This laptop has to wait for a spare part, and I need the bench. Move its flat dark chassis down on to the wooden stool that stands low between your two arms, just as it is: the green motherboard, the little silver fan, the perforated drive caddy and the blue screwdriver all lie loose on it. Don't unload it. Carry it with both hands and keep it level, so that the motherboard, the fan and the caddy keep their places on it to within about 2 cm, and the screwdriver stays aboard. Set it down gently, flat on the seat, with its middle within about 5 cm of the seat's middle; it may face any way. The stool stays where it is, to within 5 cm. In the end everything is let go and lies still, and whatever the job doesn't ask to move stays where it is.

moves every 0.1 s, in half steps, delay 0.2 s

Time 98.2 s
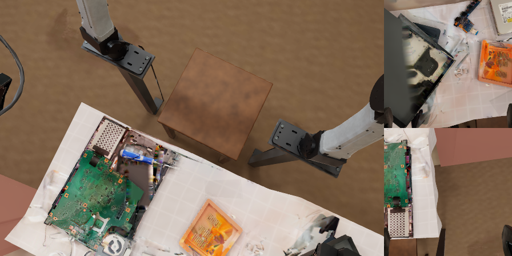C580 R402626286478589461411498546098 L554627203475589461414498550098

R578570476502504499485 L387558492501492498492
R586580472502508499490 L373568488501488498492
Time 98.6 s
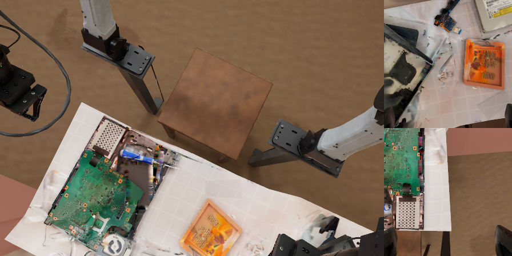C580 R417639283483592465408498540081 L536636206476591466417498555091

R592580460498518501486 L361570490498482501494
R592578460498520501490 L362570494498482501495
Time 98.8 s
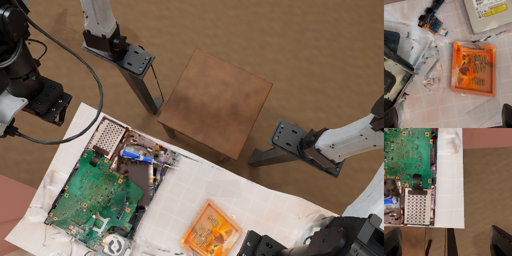C580 R427647281485594468407498538072 L524643206478592468416499555087

R596578457498520501486 L360570499498482501494
R599580453500520500490 L355562498497484503500
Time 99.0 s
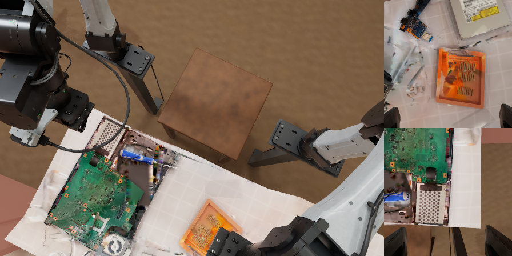C580 R436654279485594470407497538063 L512651208480593470416500554083

R603580452500518500487 L353556496495484504494
R605578454499518498491 L355558498495486504500
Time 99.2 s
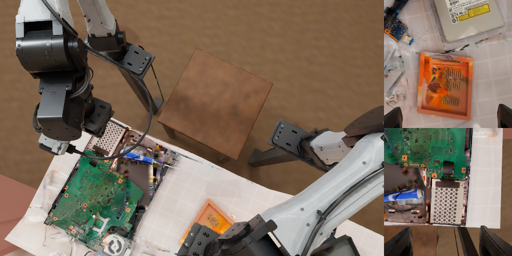C580 R445661276485595472407497538054 L501659209483594471415501553080

R607576453499518498495 L359564503497486503500
R609576454501516498500 L362572506500488500500
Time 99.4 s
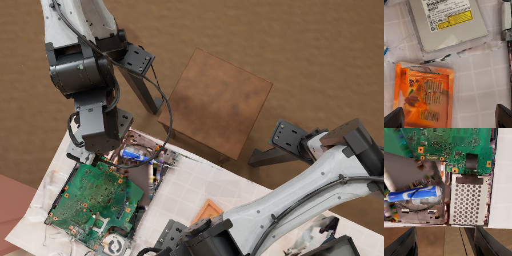C580 R455668272486596475408496538046 L488664210483594471414501552076

R603564454501514498500 L379572507499488498500
R598548452497514497500 L395568507501490498500
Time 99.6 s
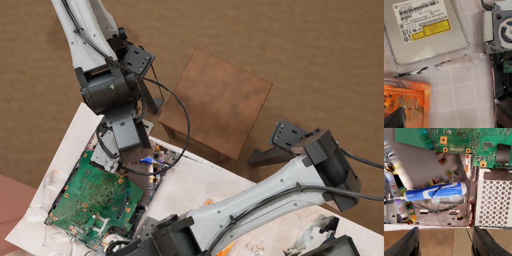C580 R465676270486597478408495539046 L476671211483594471414500551076

R584530454494512495500 L429564507500490494500
R573526463495510497500 L445556504500492494500
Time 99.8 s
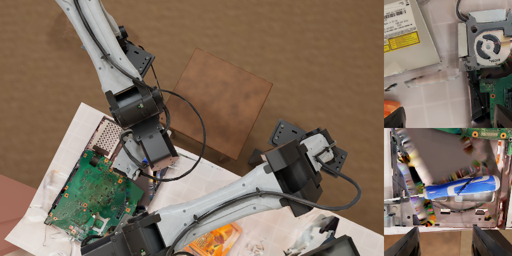C580 R473681267486597480408495540046 L465677212482594471413499550076

R551518474496508499500 L469546501500492492500
R538514482498508501500 L484540501500494492500
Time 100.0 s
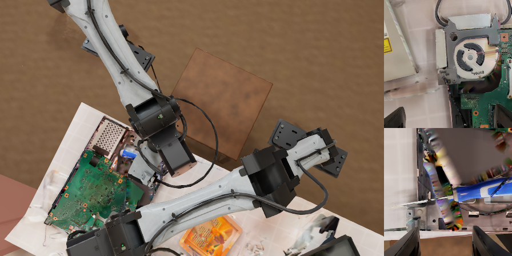C580 R480684264487597479409497541046 L458682212482594472413498549076

R517504488499506502500 L500524500500496492500
R508500491499506502500 L508512500498496492500
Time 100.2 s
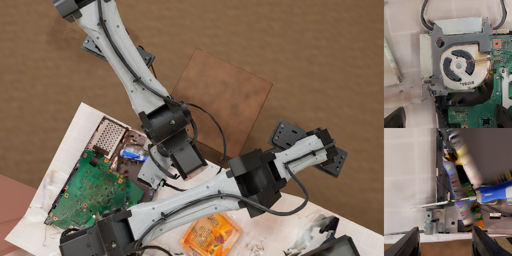C580 R484686263488597479409498542046 L455686212482594472413498548076

L510504499498496494500
L508502500498496494500
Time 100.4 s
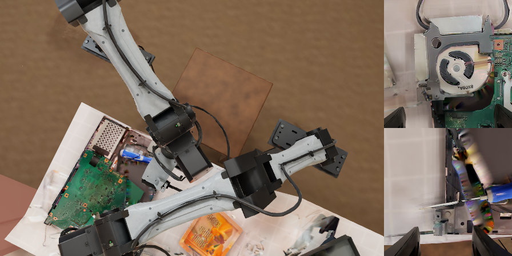C580 R485686262488597479410499543046 L455687212483595472412499548076

L508504500498498494500
L508504500498498494500
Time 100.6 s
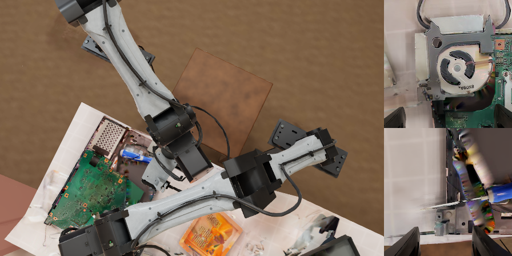C580 R485686262488597479410499544046 L455687212483595472412499548076

L506506500498498494500
R497500503 L506506500
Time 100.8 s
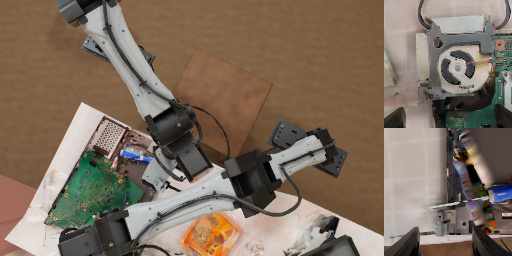C580 R485686261488597478410499544046 L456686212484595472412499547076

R495500504 L504506501
R494500502 L502504501
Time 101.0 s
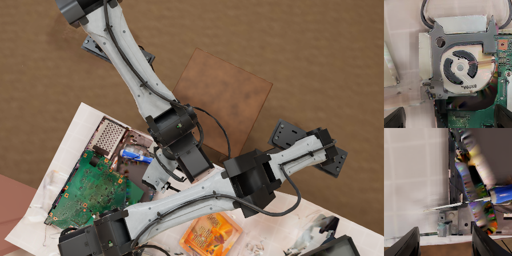C580 R486686261488597478410499544046 L456687212485595471412500547076

R496500501
hold
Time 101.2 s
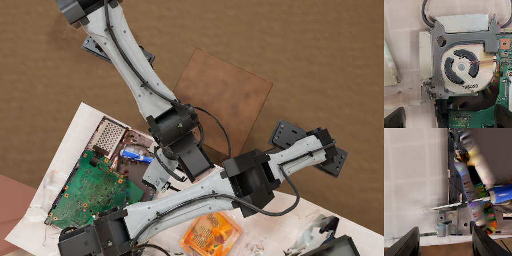C580 R485686261487597478410498544046 L456687212486595471412501547076

hold
hold
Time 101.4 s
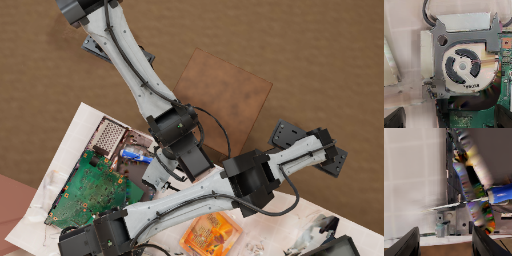C580 R485686261487597478410498545046 L457687212487595471412502547076

hold
hold
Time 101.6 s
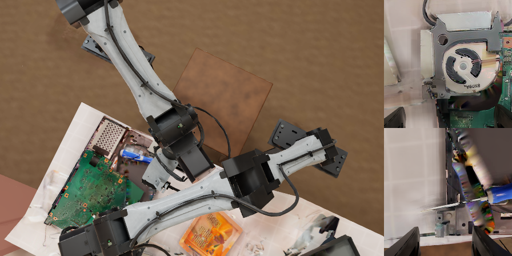C580 R485686261487597478410497545046 L457687212486595471412502547076

R501514502501500502495 L499510502
R499528502501500502495 L499522504500502500500
R499538504 L501532504
R499542504 L501534502
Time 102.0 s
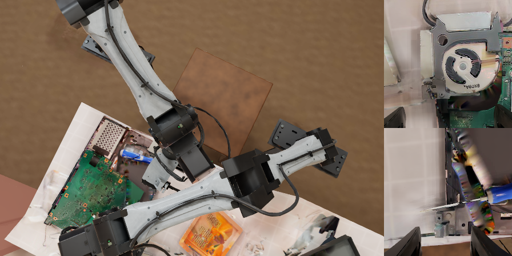C580 R485686261486597479411496545042 L456688212487595471412502547076

R499538504 L498522499
R502532501 L493514496497502505500
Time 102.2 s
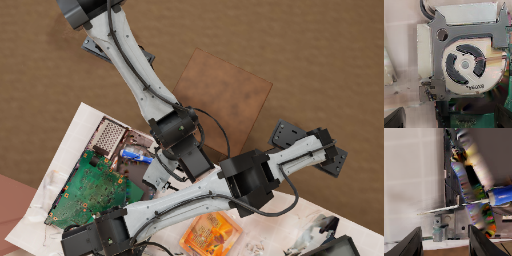C580 R484689262485597480411496545042 L458692213489595472412503547076

R502528499 L493514496
R502522499 L496512499
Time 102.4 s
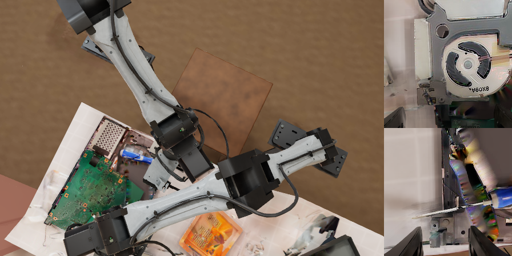C580 R484691262485597480411495545042 L457693212488595471412503547076

R498520499 L500512500
R494518495 L502516501
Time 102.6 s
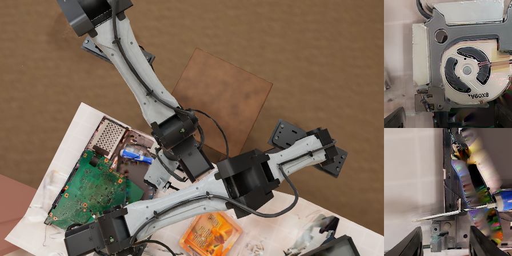C580 R485693261485597479411496545042 L456694212487594470412503547076

R492516494 L502514501
R490516495 L506514505
